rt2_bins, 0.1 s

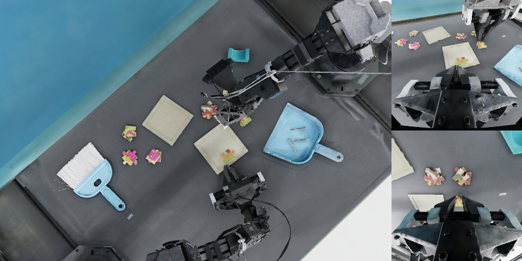R 86 -151 20, 0 1 -100, -6 -100 -1, 16. L -11 -14 16, 84 -28 -47, -32 -95 0, 0. Camera -37 123 1396, 12 -10 -99, -67 -74 0

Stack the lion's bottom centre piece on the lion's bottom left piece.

0 123 137 130 128 128 128 162 128 128 128 128 128 128 255
